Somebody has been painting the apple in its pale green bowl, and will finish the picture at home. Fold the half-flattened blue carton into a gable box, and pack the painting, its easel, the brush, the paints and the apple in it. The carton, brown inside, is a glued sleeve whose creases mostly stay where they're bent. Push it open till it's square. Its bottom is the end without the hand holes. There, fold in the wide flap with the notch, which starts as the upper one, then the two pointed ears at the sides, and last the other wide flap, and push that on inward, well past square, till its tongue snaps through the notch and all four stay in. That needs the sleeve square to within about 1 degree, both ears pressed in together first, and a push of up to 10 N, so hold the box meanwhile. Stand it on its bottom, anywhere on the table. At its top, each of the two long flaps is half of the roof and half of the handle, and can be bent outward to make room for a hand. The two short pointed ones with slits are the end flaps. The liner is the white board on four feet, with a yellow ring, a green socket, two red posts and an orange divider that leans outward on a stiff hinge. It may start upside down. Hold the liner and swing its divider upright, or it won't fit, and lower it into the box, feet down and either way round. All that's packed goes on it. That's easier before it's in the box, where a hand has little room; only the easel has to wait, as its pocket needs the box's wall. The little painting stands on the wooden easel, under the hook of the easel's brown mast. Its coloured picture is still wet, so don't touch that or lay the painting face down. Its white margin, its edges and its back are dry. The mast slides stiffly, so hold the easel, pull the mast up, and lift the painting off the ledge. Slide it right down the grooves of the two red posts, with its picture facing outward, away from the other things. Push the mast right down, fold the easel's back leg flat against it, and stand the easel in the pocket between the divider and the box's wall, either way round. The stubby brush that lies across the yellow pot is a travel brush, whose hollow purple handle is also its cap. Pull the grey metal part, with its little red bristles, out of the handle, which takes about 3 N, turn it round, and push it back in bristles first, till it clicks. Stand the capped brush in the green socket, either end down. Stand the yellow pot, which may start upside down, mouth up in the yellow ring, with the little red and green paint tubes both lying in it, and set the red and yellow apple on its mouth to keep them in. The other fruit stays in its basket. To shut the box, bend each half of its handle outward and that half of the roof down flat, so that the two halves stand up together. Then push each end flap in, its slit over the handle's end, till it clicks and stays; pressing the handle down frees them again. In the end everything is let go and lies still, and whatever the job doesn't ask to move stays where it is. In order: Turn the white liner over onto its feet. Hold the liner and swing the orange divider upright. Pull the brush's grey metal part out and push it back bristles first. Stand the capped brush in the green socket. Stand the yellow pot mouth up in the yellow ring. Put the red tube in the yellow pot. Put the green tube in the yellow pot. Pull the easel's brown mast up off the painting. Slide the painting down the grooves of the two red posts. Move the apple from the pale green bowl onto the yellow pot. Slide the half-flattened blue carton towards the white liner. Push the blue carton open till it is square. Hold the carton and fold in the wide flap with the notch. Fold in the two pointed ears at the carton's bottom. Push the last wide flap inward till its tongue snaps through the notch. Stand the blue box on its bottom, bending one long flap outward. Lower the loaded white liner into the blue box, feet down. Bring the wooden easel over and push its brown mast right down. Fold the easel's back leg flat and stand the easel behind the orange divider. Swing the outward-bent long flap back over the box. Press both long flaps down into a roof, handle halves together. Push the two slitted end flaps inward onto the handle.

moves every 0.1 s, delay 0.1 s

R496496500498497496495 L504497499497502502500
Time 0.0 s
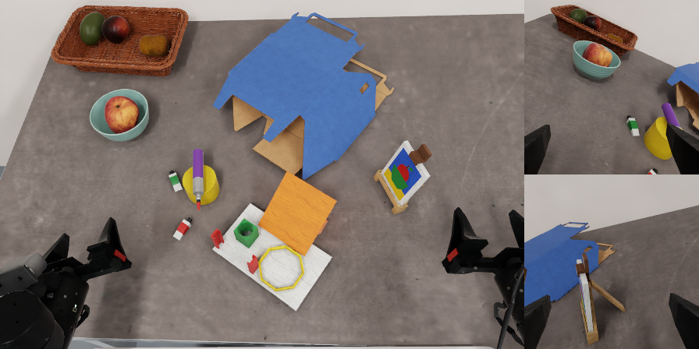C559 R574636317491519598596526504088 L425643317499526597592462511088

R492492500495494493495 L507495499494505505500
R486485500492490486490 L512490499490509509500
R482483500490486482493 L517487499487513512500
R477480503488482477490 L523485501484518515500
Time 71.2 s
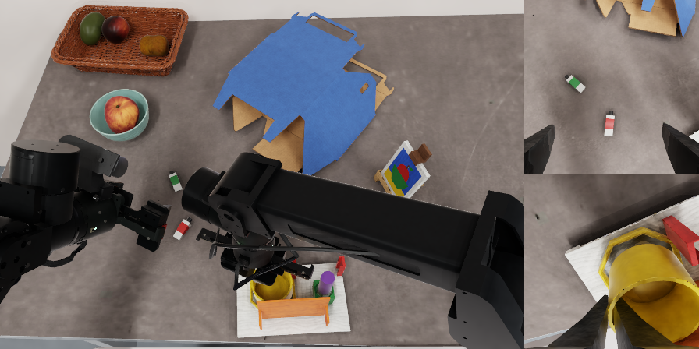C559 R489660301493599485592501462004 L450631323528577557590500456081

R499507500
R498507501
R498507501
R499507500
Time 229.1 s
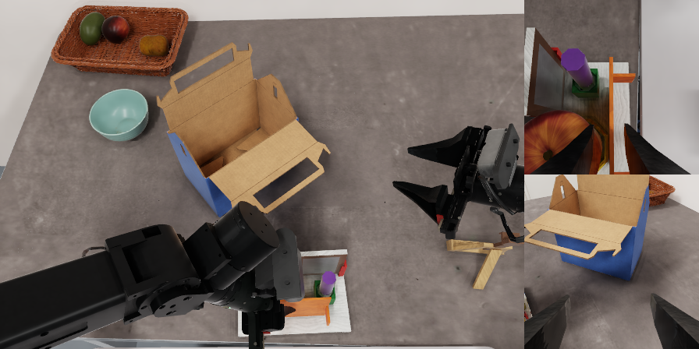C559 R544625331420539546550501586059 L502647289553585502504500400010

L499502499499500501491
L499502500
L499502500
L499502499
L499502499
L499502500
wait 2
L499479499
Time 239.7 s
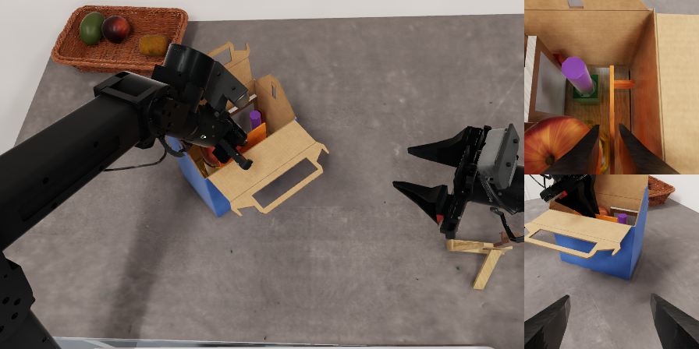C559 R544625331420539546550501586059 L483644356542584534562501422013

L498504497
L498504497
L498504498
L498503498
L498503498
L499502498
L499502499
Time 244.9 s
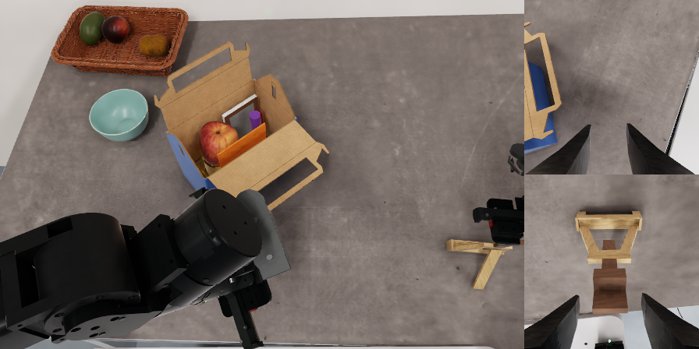C559 R583642306500600498599500487046 L494620297542583538533525409025

R500501503500500500467
R500500502501500500480
R500499502501500500490
R500499502501500500490
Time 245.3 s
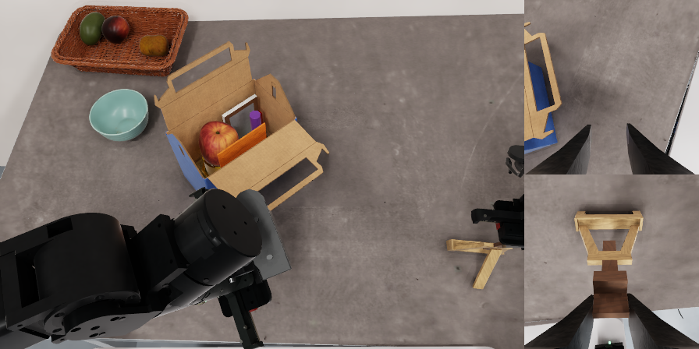C559 R583642306500600498599500487023 L494620297542583538533525409025

R500500502501500500490
hold
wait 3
R494489500500499500490
R489478499500497500490
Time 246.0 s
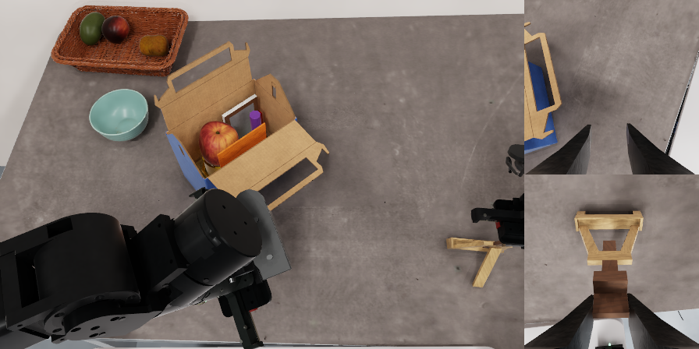C559 R583641307500600500599500487023 L494620297542583538533525409025

R467483495499492500490
R449494491498487500490
R439500491498485501490
R439500493499486501490
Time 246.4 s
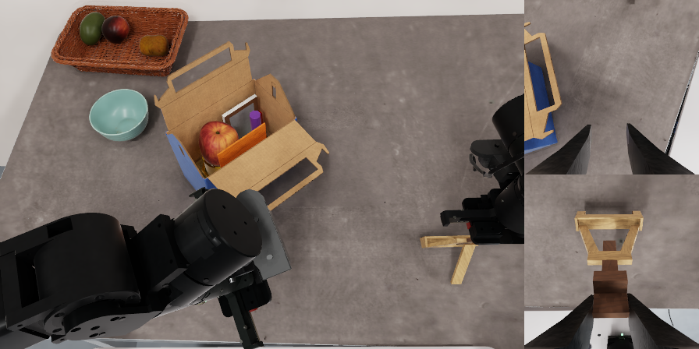C559 R565637306500600499600500505023 L494620297542583538533525409025

R439500494499486500490
R439500494500487500490
R446500495500488500490
R454499497501490500490
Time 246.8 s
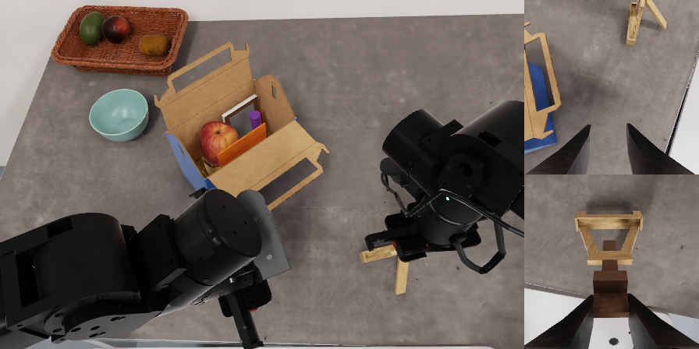C559 R542637303500600498597501526023 L494620297542583538533525409025

R466499498500492500490
R474500498500494499490
R487506499
R497512500
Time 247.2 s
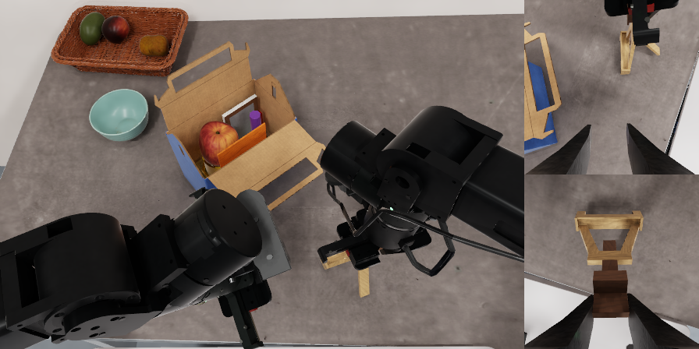C559 R530637302500600498594501534023 L494620297542583538533525409025

R501514501
R501515502
R501509502
R501504502
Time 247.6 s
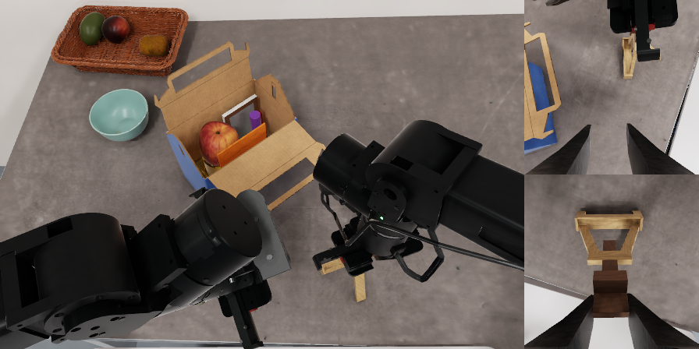C559 R531642302500600498594501534023 L494620297542583538533525409025

R501501501
R502501501
R502501501501500500524
R502501501501500500524
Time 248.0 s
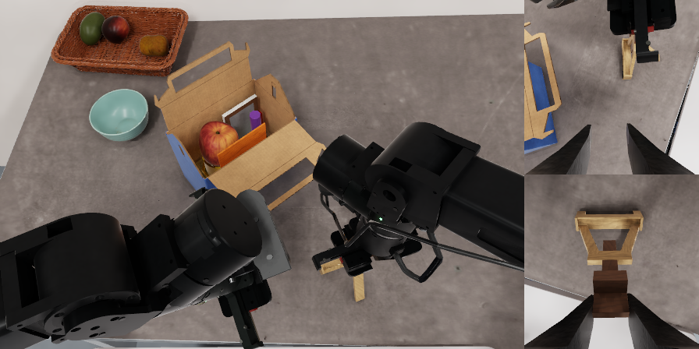C559 R531642302500600498594501534030 L494620297542583538533525409025

R502501501500500499516
hold
hold
hold
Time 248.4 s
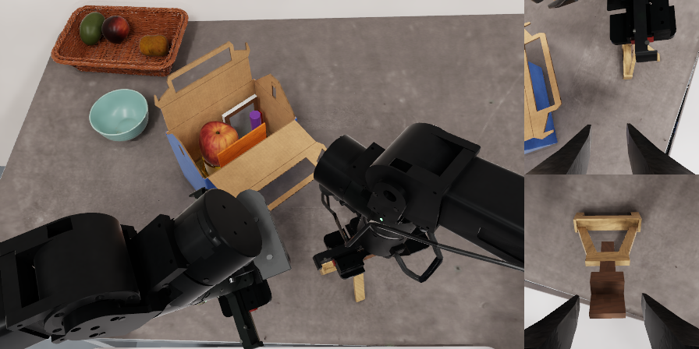C559 R531642303500600498594500534046 L494620297542583538533525409025

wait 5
R500493500
R500486500
R501479500500500502500
R503475500500501504500
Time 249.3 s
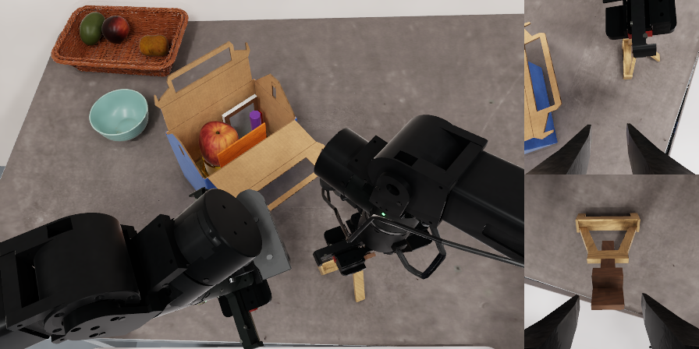C559 R531638303500600499594501534046 L494620297542583538533525409025

R506481501501501512500
R509489503502501519500
R509493506506500524500
R507493509509499527500
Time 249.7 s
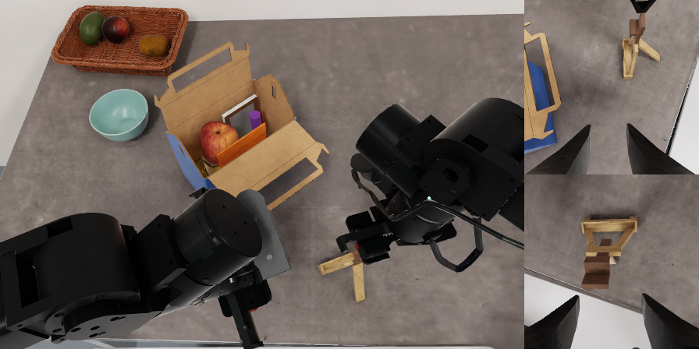C559 R536632305481598503594517530046 L494620297542583538533525409025

R508490512516497530488 L514505501
R510489514521496531488 L527510501
R510486515528494528482 L545516502
R509485516532493525488 L555518503500498499500
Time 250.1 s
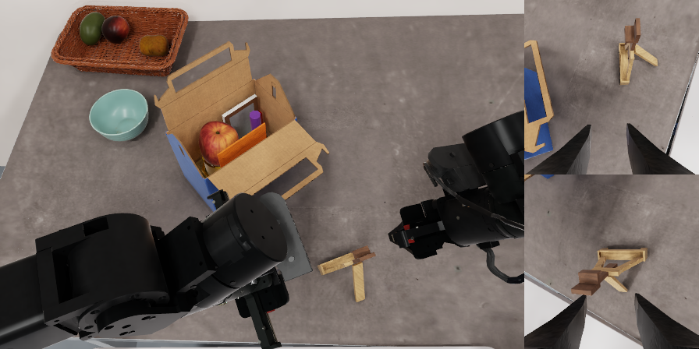C559 R542630308448582524583542537030 L502624297541584537532525409025

R510484516536492520483 L555515503501498498500
R511483516539492516488 L548514503501498498500
R511483515541492510487 L536510503
R512482514542492506493 L527508503
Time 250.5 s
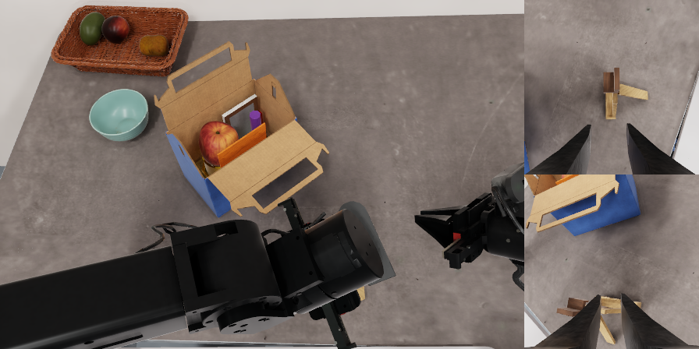C559 R548627314432553551572536559009 L520631297541583538534525409025

R510482511539493502492 L514504502
R509483509535493499500 L506501501
R506485506528495497500 L502500501
R504488504522496497500
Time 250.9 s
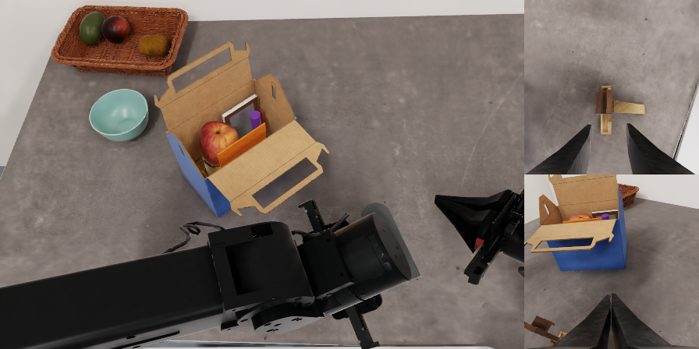C559 R553623318430529565569509571000 L524631298541583538534525409025

R500491501513496498500
R498494500507497499500
R497496499503498500500
R498497499
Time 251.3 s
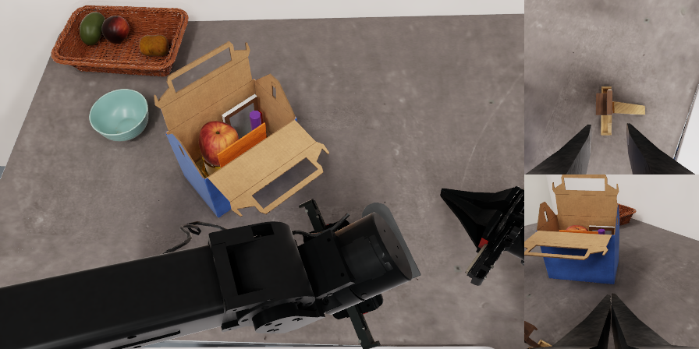C559 R554621318429524566568501573000 L524631298541583538535525410025

R498498498
R498497498
R498498499
R499499499
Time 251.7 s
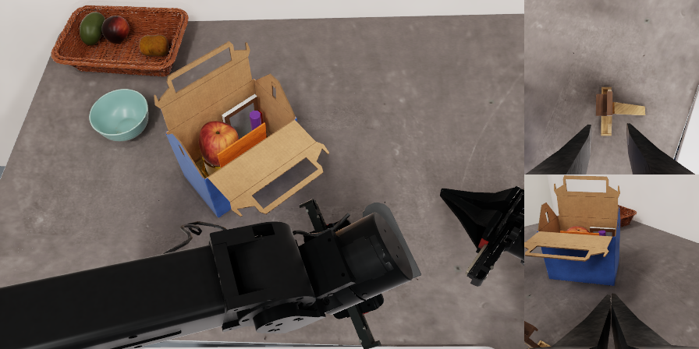C559 R554620318429523566568499573000 L524632298541583539535525410025

hold
hold
hold
hold
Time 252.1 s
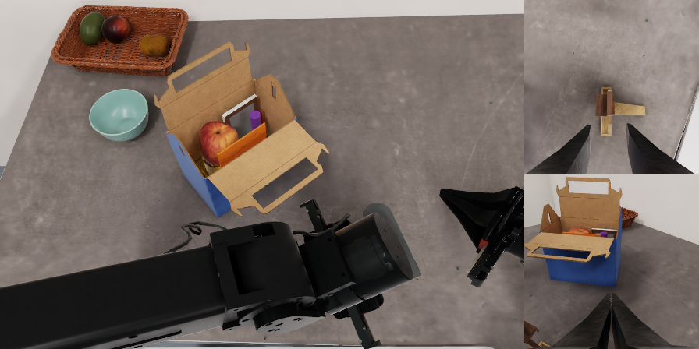C559 R553620318428522566567499574000 L524632298541583539535525410025

L505508504
L508514507
L509517508
L505511505
L504510504
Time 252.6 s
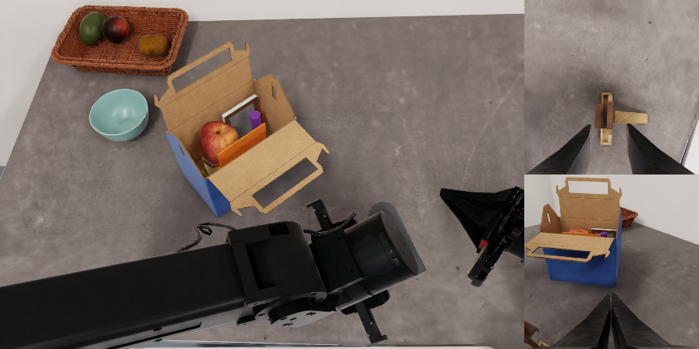C559 R553620318428522566567499574000 L527636300541582539536525410025

L503510504
L503511503
L503510503
L503509502
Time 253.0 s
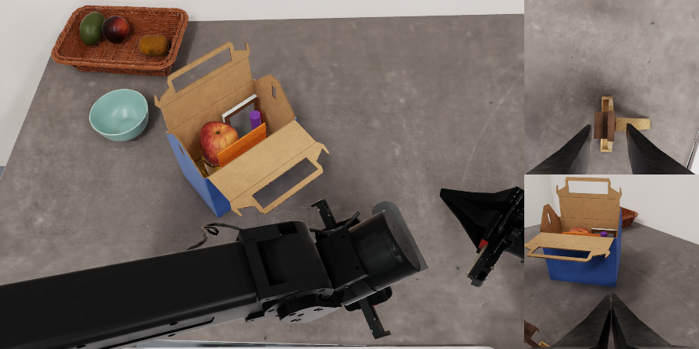C559 R553620318428522566568500574000 L529639302541582539536525410025

L502509503
L502509502
L502508502
L500506500499500500475
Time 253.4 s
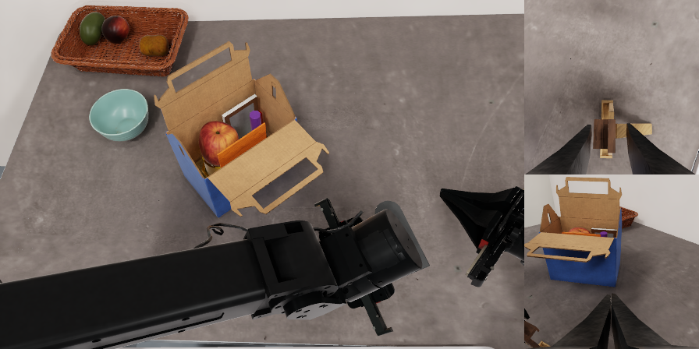C559 R553620318428522566568500574000 L530641303541582540536525410025

L499504500499500500475
L499503499499500500488
L499502499
L499502500
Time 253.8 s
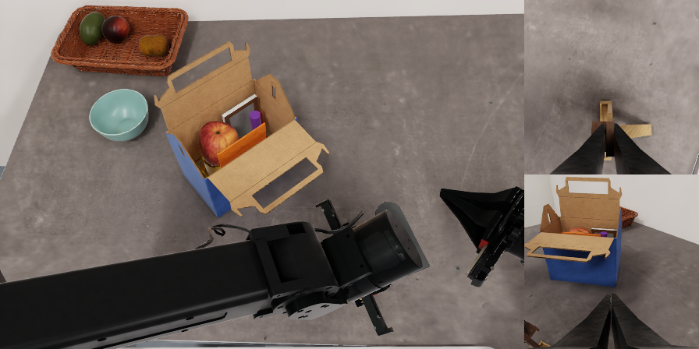C559 R553620318428522566568500574000 L530641303541582539536525410005

L499502500
L499502500
L499502499
hold
hold
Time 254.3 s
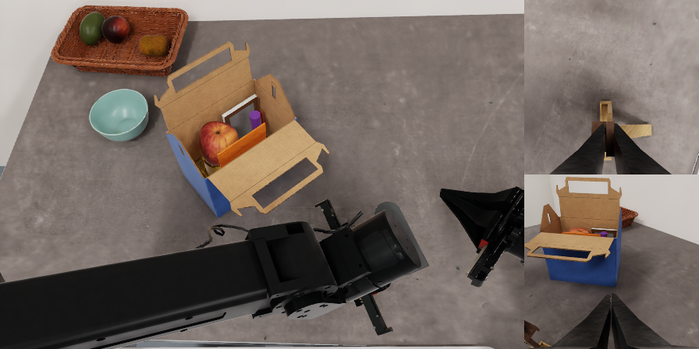C559 R553620318428522566568500574000 L530641303542582539536525410005

L498509502
L498517504
L499514502
L499514501
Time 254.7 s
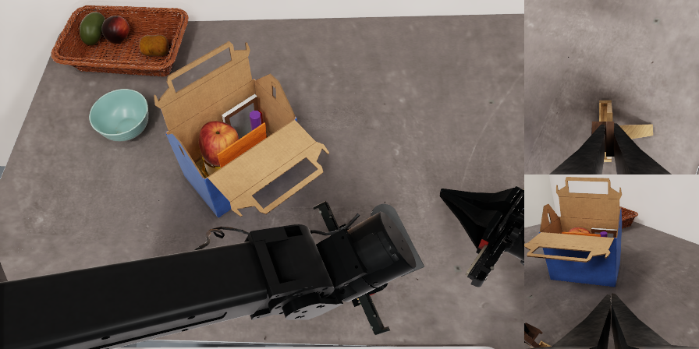C559 R553620318428522566568500574000 L529645304542582539537524410005

L498514502
L499515503
L499510501
L499509501
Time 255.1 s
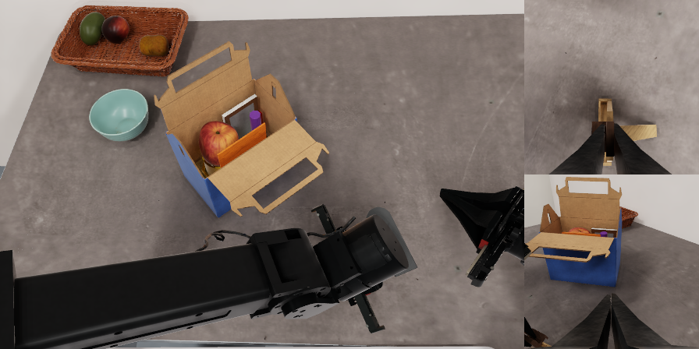C559 R553620318428522566568500574000 L529649305542582539537524410005

L499508501
L499510501
L499510501
L499510501
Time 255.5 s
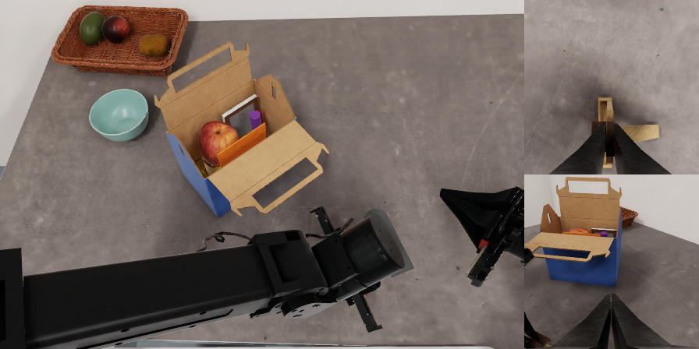C559 R553620318428522566568500574000 L529652305542582539537524410005

L499508501
L499507500
L499507499
L498507499
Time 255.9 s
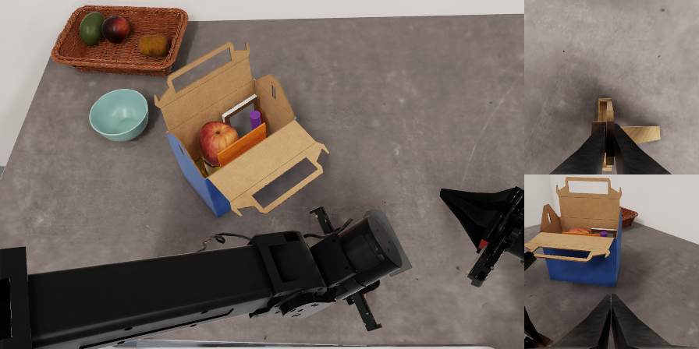C559 R553620318428522566568500574000 L529652306543581540537524410005

L498507499
L498507499
L498507498
L498506498
L498506499
L498506499
L498506499
L498506499
L497506499
L497506499
L498494498
L498482498
L496470499
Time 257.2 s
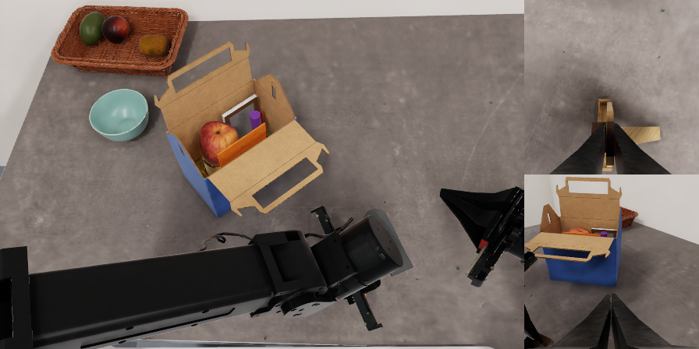C559 R553620318428522566568500574000 L528651306541583538536524410005

L498458501
L495444508500499498496
L489437513499498498496
L482436519498496498496
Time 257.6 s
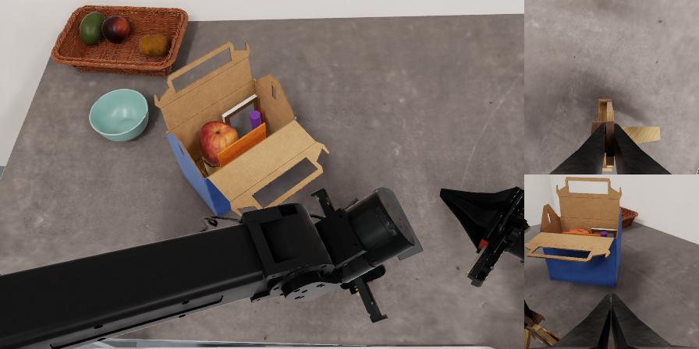C559 R553620318428522566568500574000 L527634308541583537537522410005

L477439521497495499496
R485501503500501498500 L473443524495494499496
R471503505500502495500 L471447526495494498496
R457504510501506495500 L467455529494494498496
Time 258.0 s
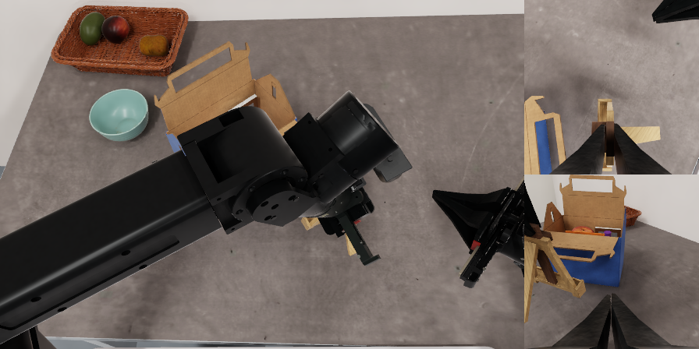C559 R547621318427525564566497575000 L519613318541584536545516412005

R449505514503510496500 L464459533494493497496
R446503517505513501500 L461473537494492496496
R446501519507514506500 L458484539494491495496
R452497517508513511500 L465500534495493495496
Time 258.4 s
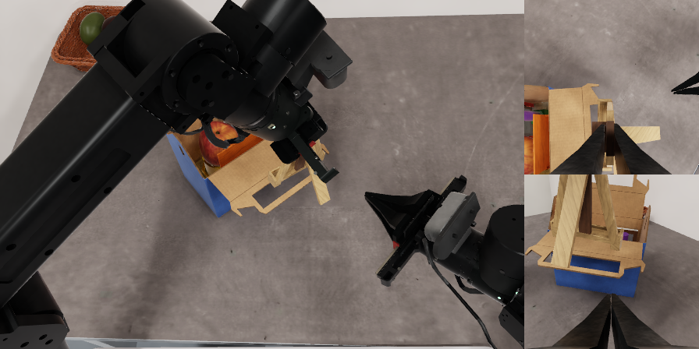C559 R524626321434526570571492570000 L504603334540585534557506418005

R457494515507512514500 L472510529496494495496
R468490512506509514500 L484512519499497495496
R477490509504507512500 L490508514501498495496
R488489506503505509500 L498499507503500496496
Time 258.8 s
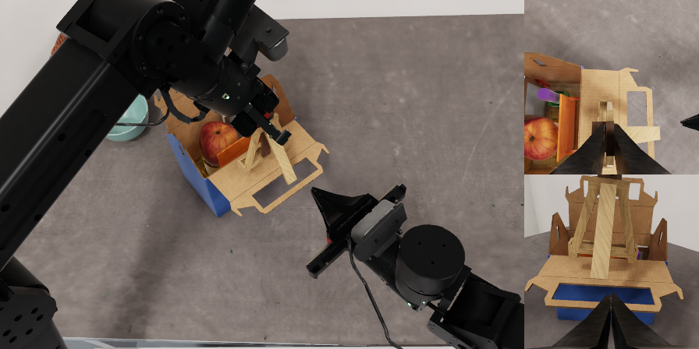C559 R510627324438514577578497563000 L495610342540586531563499422005

R497492503502503505500 L501493503503501497496
R501495502501502503500 L502490500503501497496
R501497502 L501491499503501498496
R501498502 L501491500503500498496
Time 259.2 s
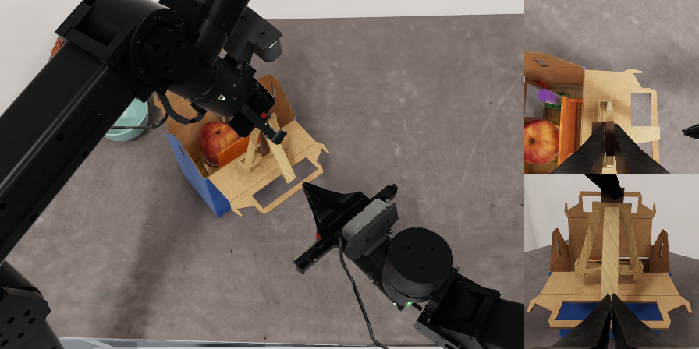C559 R509626325439511578579499562000 L495611343542585531563498422005

R501498502 L501491501503500498496
R501498501 L501493500
R500499501 L501496500
L500498500
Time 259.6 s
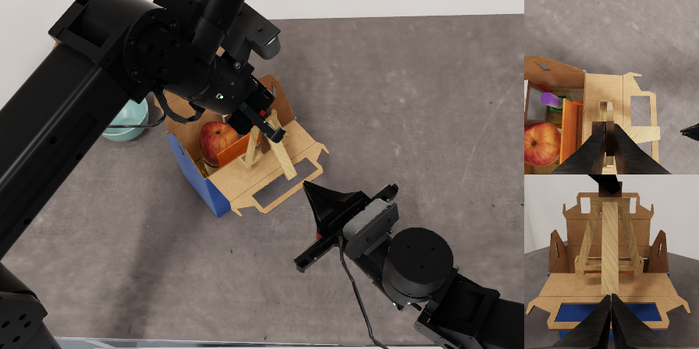C559 R509625325439510579579500561000 L495609343543584533563499422005

hold
hold
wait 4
R491500512
R482501524
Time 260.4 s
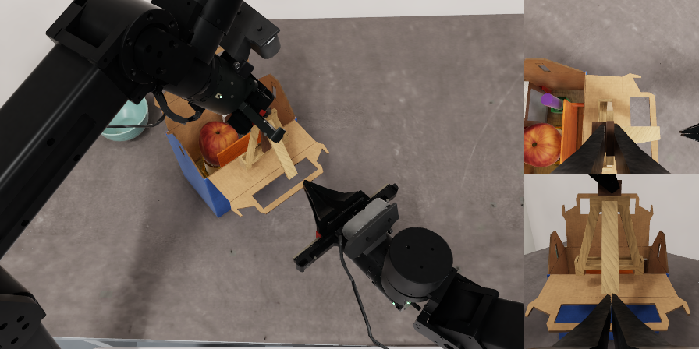C559 R508625327440510579580500560000 L495608343543584533563499422005

R487500518
R486500518
R482500524500499501500
R486502518
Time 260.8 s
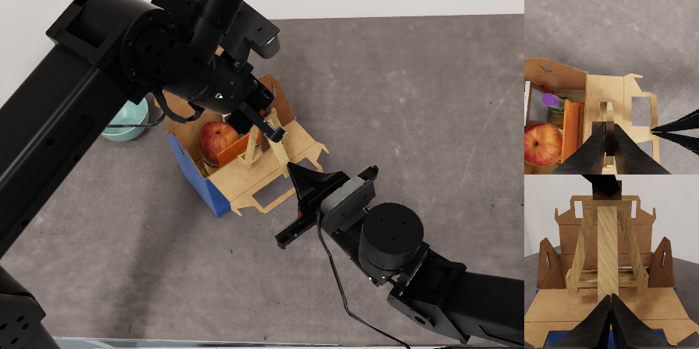C559 R502626336440510579580500560000 L495609343543584534563499422005

R491501510
R492500509
R491500511
R491501511
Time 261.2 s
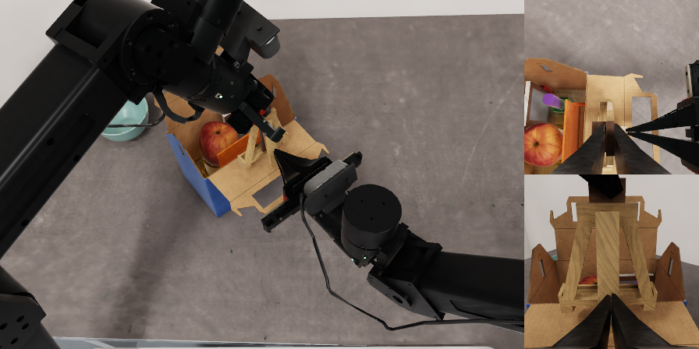C559 R498626340440510579580501560000 L495608343543584534563499422005

R495501507
R498502502
R504502495 L502500498
R507502491 L502500498
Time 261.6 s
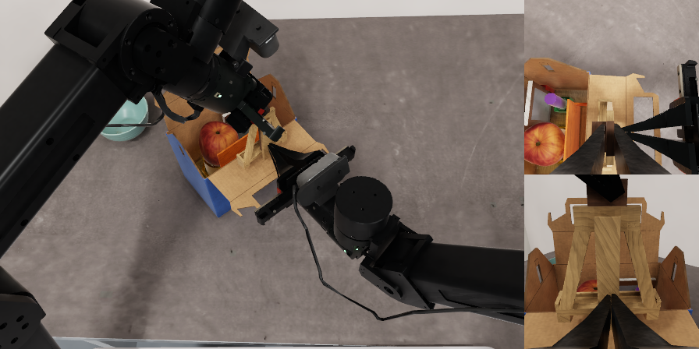C559 R497625341440510579580501561000 L495608343543584534563499422005

R508502489
R505502493 L498500501
R504503495 L498500502
R505503494 L498500502
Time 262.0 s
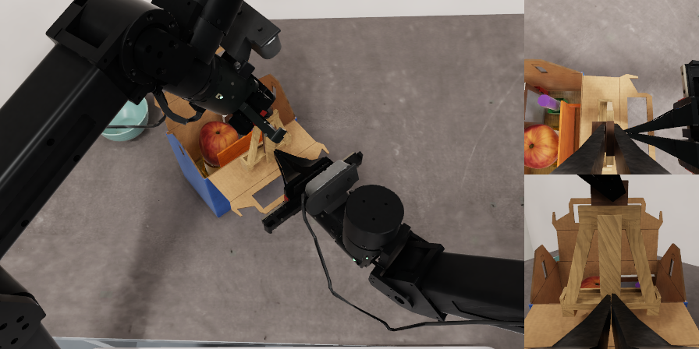C559 R499625338439510579579501561000 L496608343544584533562498422005

R505502493 L499500502
R505502493
R506504494
R505503495
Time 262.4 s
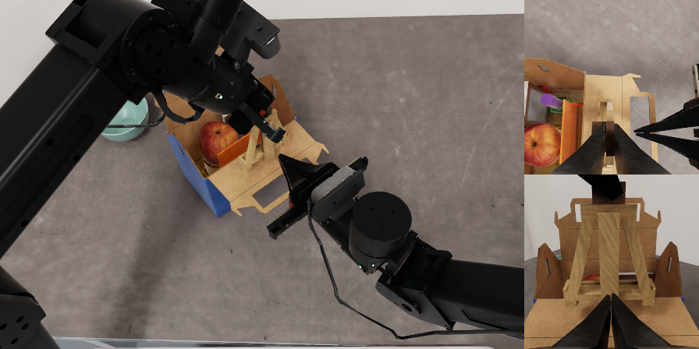C559 R501625336439509579579501561000 L495608343543584533563499422005

R503502497
R501503498
R501505499
R501504499
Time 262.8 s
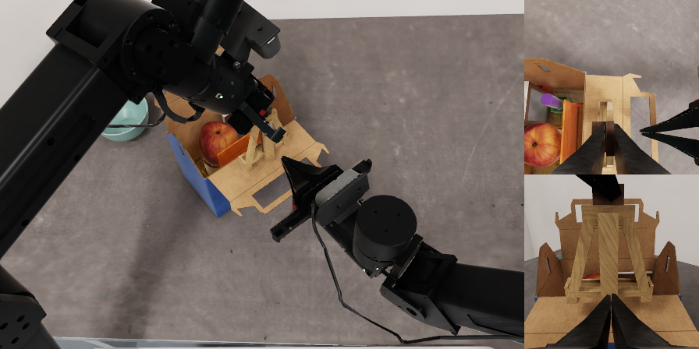C559 R502625335439509579579501561000 L495608343543584533563499422005

R500504499
R501503500
R500503500
R500503500
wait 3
